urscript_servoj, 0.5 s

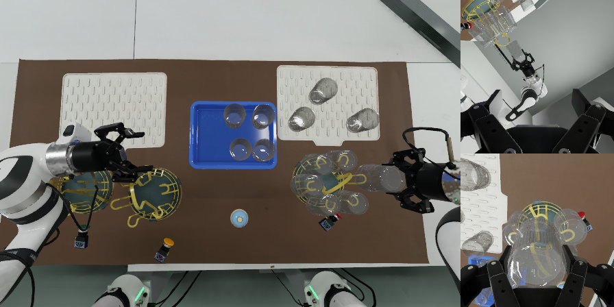R joints -11 -23 5 -125 7 104 78, 447 -422 286, 5 6 -100, -99 -9 -6, 69. L joints -2 -2 3 -129 -91 88 -20, 516 188 320, 7 -100 3, 84 8 54, 88. Camera 449 -1 856, 12 -2 -99, -1 -100 2
servoj([-0.1952, -0.4088, 0.0904, -2.1790, 0.1187, 1.8171, 1.3647]) # right
rq_move(53) # right
servoj([-0.0270, -0.0357, 0.0473, -2.2563, -1.5847, 1.5350, -0.3455]) # left
rq_move(0) # left

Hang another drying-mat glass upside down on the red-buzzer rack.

servoj([-0.2174, -0.3786, 0.1075, -2.1328, 0.0560, 1.7638, 1.4074]) # right
rq_move(169) # right
servoj([-0.0272, -0.0337, 0.0473, -2.2551, -1.5847, 1.5349, -0.3454]) # left
